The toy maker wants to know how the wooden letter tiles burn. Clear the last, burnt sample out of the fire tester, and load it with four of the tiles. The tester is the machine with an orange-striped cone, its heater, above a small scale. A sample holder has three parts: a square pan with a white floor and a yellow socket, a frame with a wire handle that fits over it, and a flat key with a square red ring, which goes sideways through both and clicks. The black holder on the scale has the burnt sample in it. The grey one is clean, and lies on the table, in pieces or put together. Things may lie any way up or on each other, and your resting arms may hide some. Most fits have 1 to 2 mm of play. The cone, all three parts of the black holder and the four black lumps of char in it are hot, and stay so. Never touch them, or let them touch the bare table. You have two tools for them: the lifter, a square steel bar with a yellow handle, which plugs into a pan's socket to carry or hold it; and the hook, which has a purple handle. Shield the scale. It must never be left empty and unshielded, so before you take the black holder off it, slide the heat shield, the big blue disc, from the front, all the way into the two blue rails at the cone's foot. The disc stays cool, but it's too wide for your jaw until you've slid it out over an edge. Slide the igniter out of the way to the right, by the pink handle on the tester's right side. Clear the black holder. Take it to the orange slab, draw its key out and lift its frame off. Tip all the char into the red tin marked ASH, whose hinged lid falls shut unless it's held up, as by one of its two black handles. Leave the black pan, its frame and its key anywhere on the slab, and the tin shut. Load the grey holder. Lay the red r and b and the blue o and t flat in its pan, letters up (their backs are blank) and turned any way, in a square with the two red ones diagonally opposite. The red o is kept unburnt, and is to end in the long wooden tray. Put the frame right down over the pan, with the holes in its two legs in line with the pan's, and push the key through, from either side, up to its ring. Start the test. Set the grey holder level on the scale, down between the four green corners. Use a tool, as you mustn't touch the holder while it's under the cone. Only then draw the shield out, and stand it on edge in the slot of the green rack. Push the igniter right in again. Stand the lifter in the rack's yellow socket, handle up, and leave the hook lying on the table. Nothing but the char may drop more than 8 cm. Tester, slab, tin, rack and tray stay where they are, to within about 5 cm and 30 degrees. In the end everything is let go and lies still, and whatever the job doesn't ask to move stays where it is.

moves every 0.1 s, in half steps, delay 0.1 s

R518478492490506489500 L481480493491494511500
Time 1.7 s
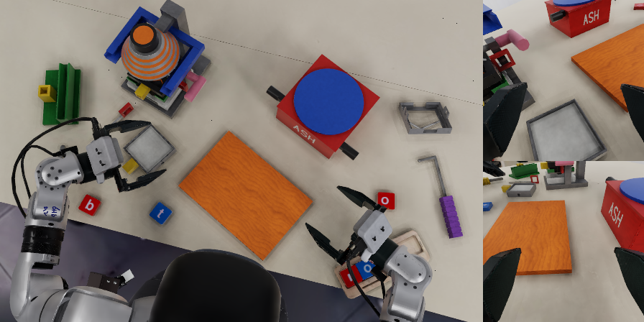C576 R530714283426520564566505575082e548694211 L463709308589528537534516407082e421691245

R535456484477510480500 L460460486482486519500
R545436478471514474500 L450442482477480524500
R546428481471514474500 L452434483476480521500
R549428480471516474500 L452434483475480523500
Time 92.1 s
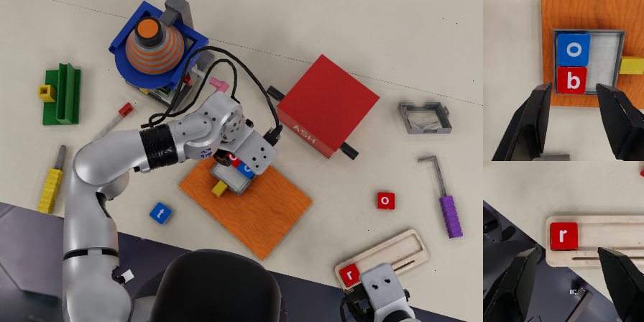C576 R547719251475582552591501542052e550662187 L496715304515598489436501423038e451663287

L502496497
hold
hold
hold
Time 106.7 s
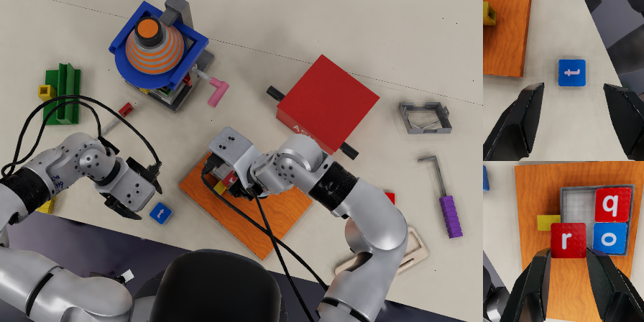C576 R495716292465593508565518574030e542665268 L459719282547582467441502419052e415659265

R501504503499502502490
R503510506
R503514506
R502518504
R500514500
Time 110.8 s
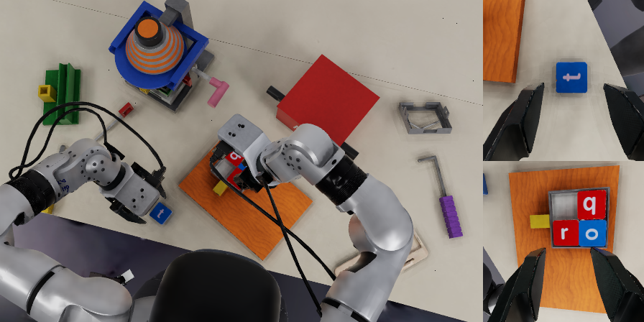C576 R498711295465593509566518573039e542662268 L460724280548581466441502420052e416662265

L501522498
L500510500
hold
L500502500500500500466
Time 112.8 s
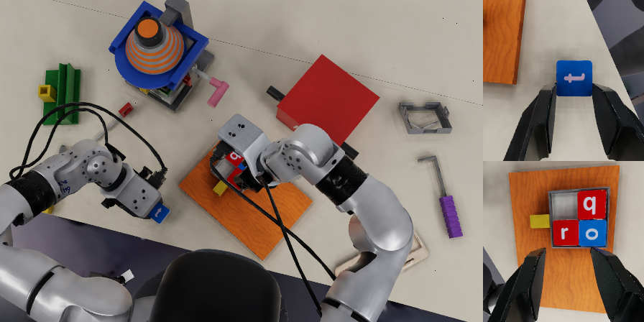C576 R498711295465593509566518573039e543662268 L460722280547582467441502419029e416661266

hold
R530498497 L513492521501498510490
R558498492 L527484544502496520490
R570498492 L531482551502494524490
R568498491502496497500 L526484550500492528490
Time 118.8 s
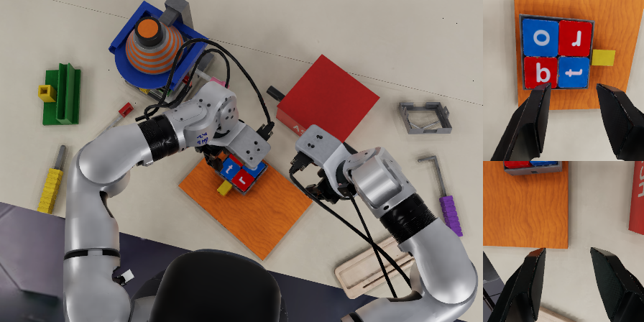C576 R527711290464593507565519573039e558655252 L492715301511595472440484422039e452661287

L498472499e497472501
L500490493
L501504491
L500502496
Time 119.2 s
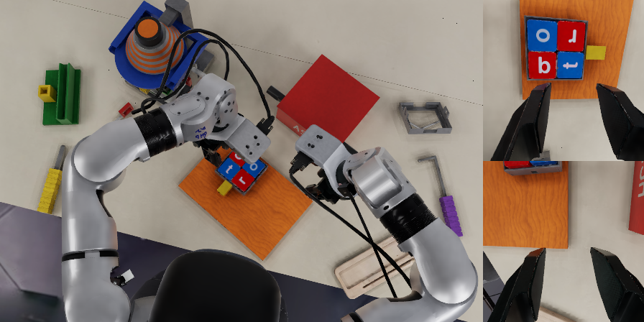C576 R527711290464593507565519573039e558655252 L491711302510595472440483422039e452657287

hold
hold
hold
hold
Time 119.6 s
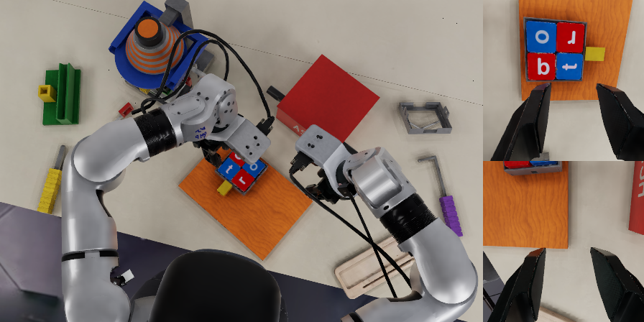C576 R527711290464593507565519573039e558655252 L491711301511595471440483422039e452657287

hold
L501498494502494485482
L500494488501486470482
L504490481502484462490
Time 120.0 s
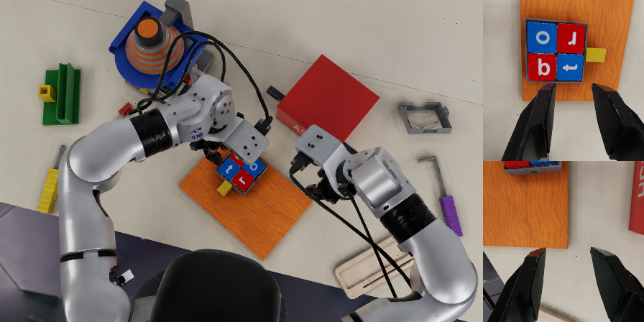C576 R527711290464593507565519573039e558655252 L491711301516595472441487420026e449657287

L510488478502486457500
L513486478502486457500
L512486479503486455500
L515482479503488455500
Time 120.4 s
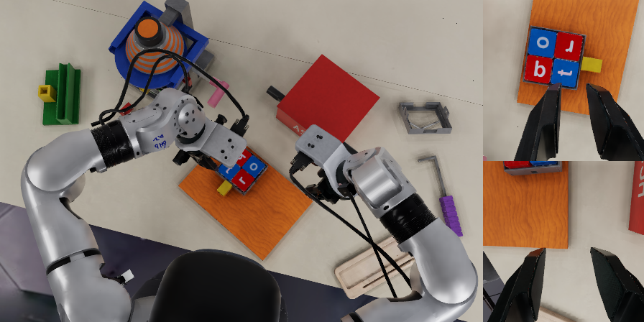C576 R527711290464593507565519573039e558655252 L490710299541588476450500414021e437658283

L514482480503486455500
L514480480506486455500
L514480480506486455500
L514478480506488455500
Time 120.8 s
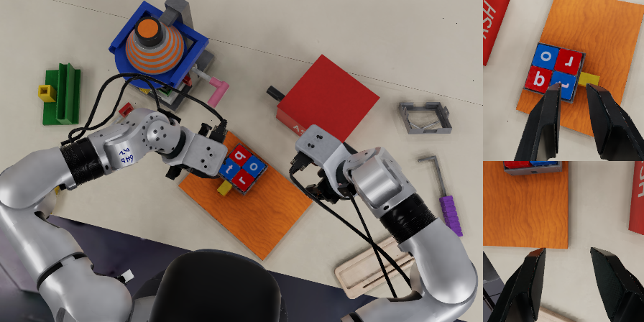C576 R527711290464593507565519573039e558655252 L490708296564575484461513409021e427660278

L514478480504486454500
L511478481506486455500
L510476483506486455500
L510476483506486455500
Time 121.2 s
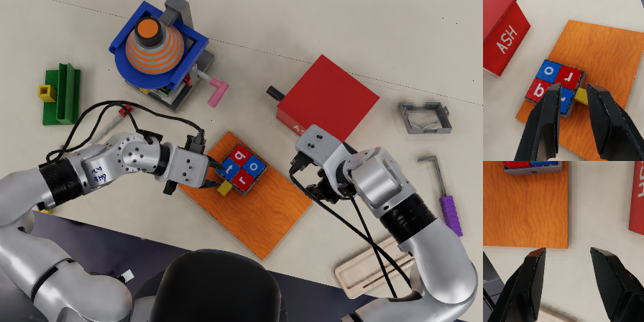C576 R527711290464593507565519573039e558655252 L491706293582557493475523406021e420663271

L507478483504484454500
L506478482506484455500
L504478481508486456500
L500480484508486458500
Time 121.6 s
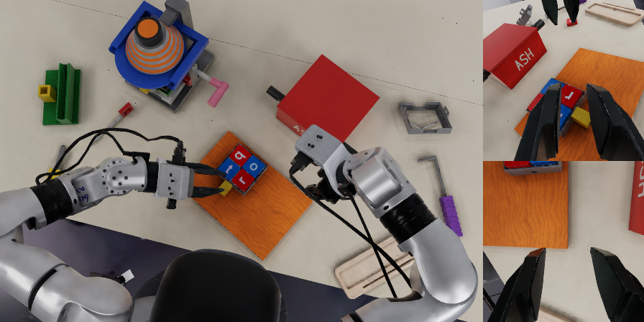C576 R527711290464593507565519573039e558655252 L492703290594533504494528404021e417666266

L501482482506486457500
L499484481506486457500e496548467
L498484480505486459500e498552464
L497488489505490473500
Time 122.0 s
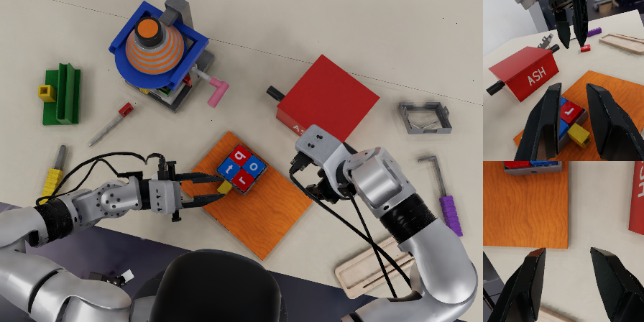C576 R527711290464593507565519573039e558655252 L492701288599508515512530405021e416672261

L499486490505492475500
L497490485504490470500
L497494482503492476500
L494494483504490474500
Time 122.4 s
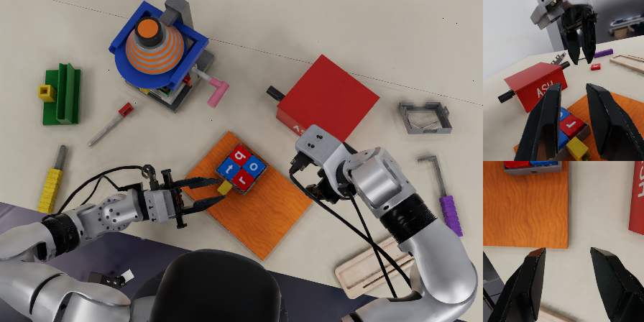C576 R527711290464593507565519573039e558655252 L491698287597490522524529407021e417679257

L495492481503490472500
L498496480501492475500
L497498485502496489500
L498500487
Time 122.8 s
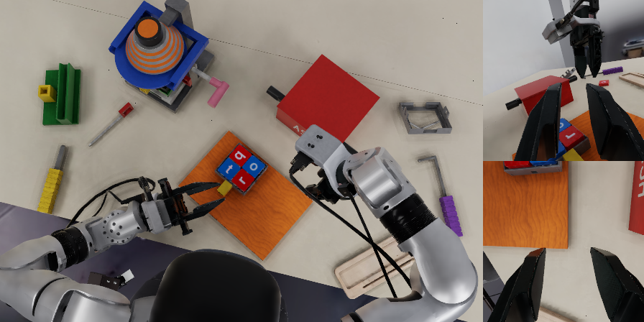C576 R527711290464593507565519573039e558655252 L491697286593475528535526410021e418685254

L500502488
L502504489
L502504489
L502504489
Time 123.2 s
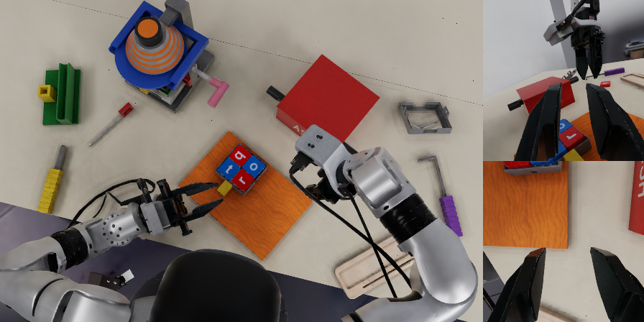C576 R527711290464593507565519573039e558655252 L490696285592475529535527410021e418685253

L502502492
L500502496
hold
Re501502498
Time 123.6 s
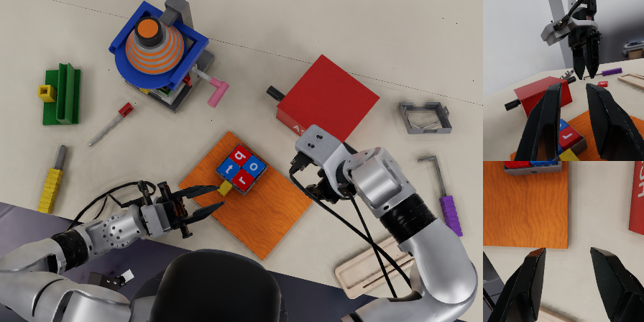C576 R527711290464593507565519573039e558655252 L491697284593475528535526410021e418685253

R497504501503500502500e502506497
R492508502504502505500e505514496
R487514502507502509500e506520494
R484514504507504511500e506526490
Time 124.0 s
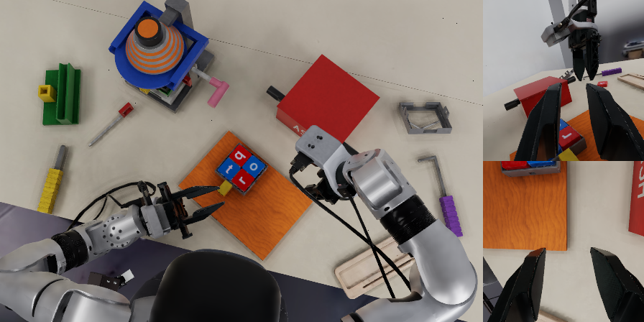C576 R527712291464593509566519573039e559657252 L491697284593475528535526410021e418685253

R478514506510504515500e507532488
R479514508513508517500e507538483
R478514510515510518500e509540477
R481510512518512517500e509542473
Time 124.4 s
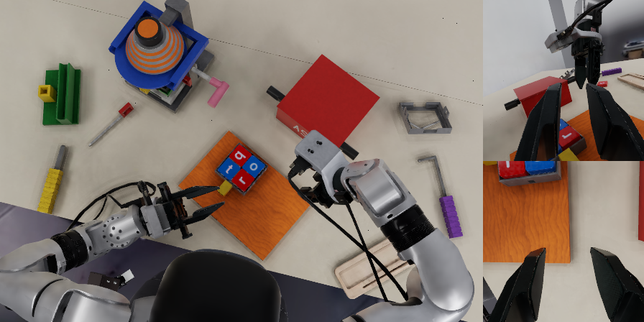C576 R524716291457589515568521570039e560663249 L491697284593475528535526410021e418685253

R487508513519516518500e509544468
R496506514522522518500e509544461
R508502518523528516500e508542456
R517498519522532513500e505538452
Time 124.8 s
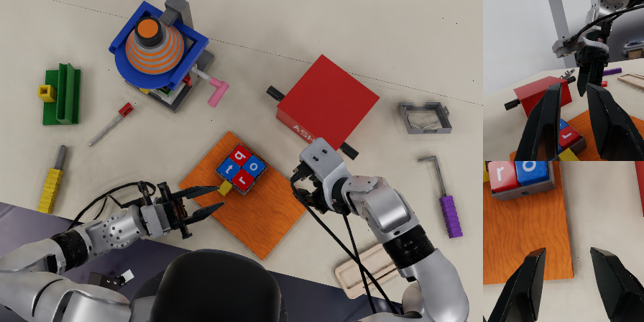C576 R523720292451582529574522563039e561671243 L491697284593475528535526410021e418685253

R528496516522536510500e504534449
R540496512521538508500e503530444
R553496505520540505500e501526440
R563494503521542501500e499520439
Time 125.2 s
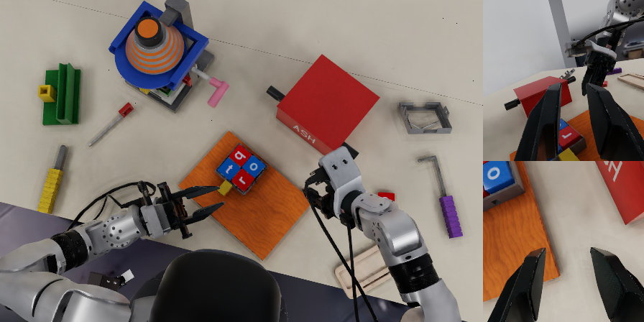C576 R529723294456576547586520547039e562677233 L491697284593475528535526410021e418685253

R571492498519542495500e499514439
R577488492517542491500e497508442
R576488485514540492500e496504444
R577486480512538488500e495500446
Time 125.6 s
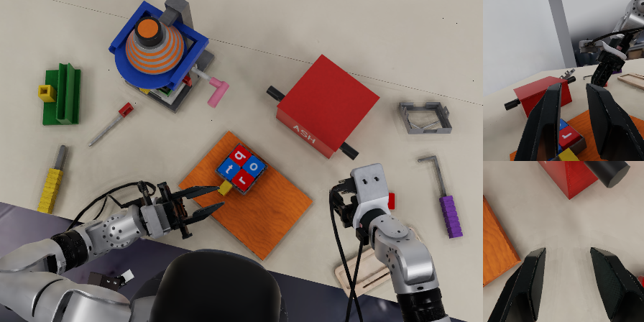C576 R543724292474573563596514523039e561680222 L491697284593475528535526410021e418685253

R573486478510536487500e494496450
R565484476508532486500e493494456
R557486473507526488500e495492462
R546486476506520490500e495492469
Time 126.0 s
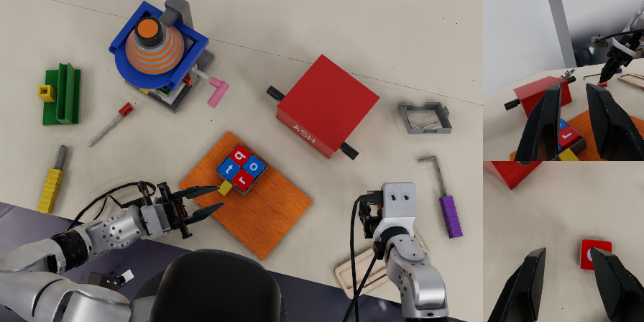C576 R556723287495572570600506501039e560680214 L491697284593475528535526410021e418685253

R534488481504514493500e497492477
R520490489503508495500e498496487
R507496492e500498493
R500500496
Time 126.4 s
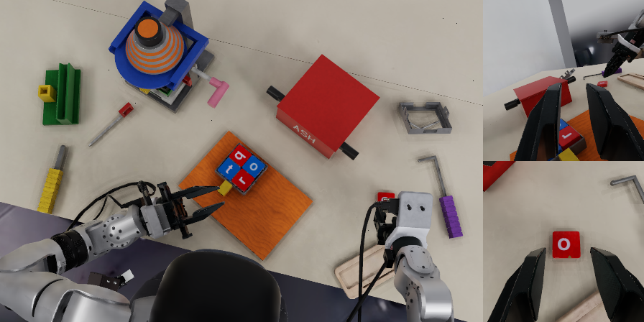C576 R563721285504570571600502493039e560679210 L491697284593475528535526410021e418685253

R499502495
R496502495
R496502495
R496504495
R496502495
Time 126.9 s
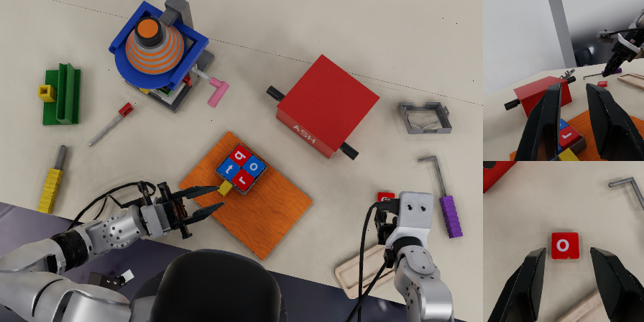C576 R563721285504570572600502493039e560679210 L491697284593475528535526410021e418685253

R498502496
hold
hold
hold
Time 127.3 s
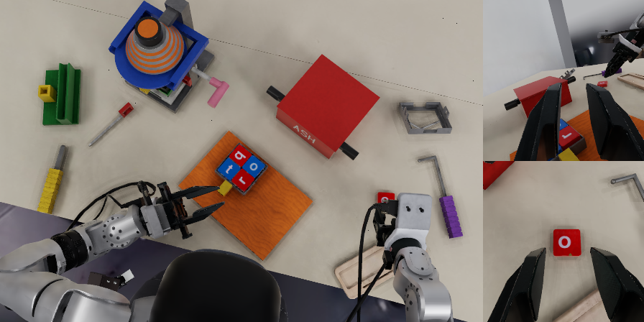C576 R562721284504570571600502493039e560679210 L491697284593475528535526410021e418685253

R501510505498500499514
R502520508498500499514
R503528511498500499508
R504532509
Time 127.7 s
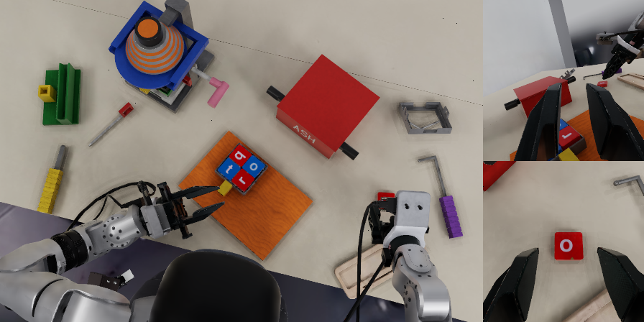C576 R562722286504570571600502493052e560680211 L491697284593475528535526410021e418685253

R504532514
R505532512
R503524506
R502514501
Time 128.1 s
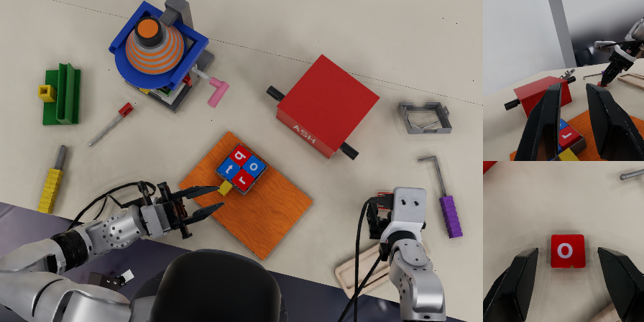C576 R563727288504570571600501493052e559682213 L491697284593475528535526410021e418685253

R500506500
R499502502500500500465
R499502502502500501465
R499502502500500500478
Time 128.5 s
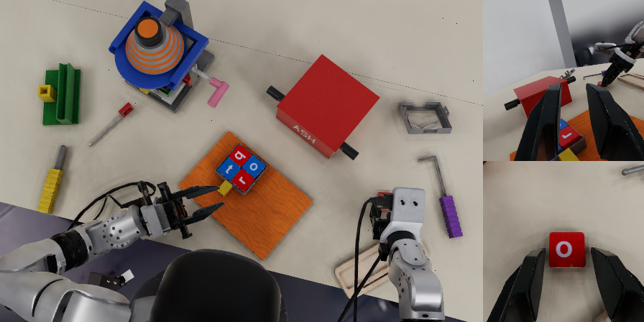C576 R563728288504570571600501493035e559683214 L491697284593475528535526410021e418685253

R499502502500500500489
R500502500500500500489
R501502498500500500489
R501482498
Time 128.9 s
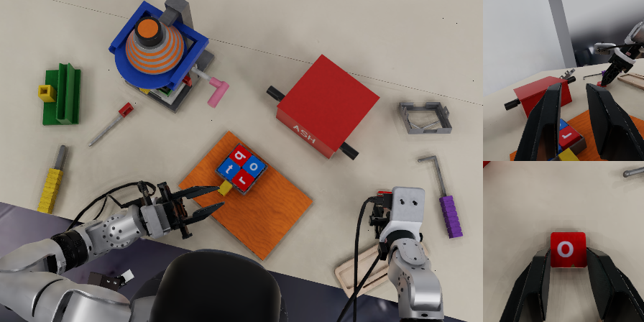C576 R563728288504570571600501493030e559683214 L491697284593475528535526410021e418685253

R499462497
R497466498
R496478502
R499492502
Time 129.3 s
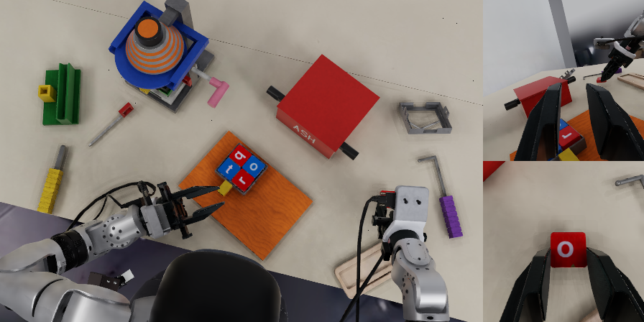C576 R563724288504570571600501493030e560681213 L491697284593475528535526410021e418685253

R499494502
R499494502
R499494502
R499494502
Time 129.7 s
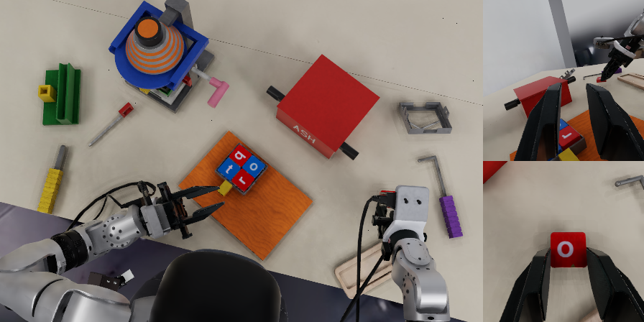C576 R563724288504570571600501493030e560681213 L491697284593475528535526410021e418685253

hold
hold
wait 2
R496498475500486500490
R492494451497472501490
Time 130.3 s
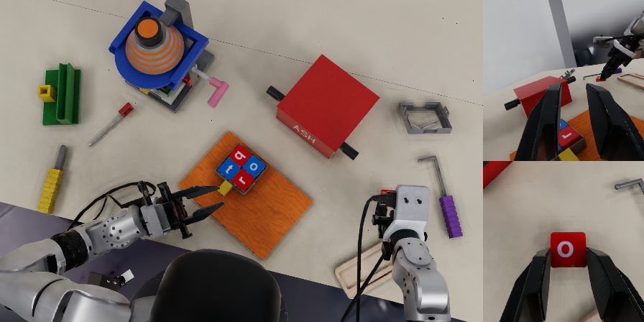C576 R563724287503571571600502494030e560680212 L491697284593475528535526410021e418685253

R489486440501460498490
R489476447505458499490
R490476446508456498490
R491474448506458497490
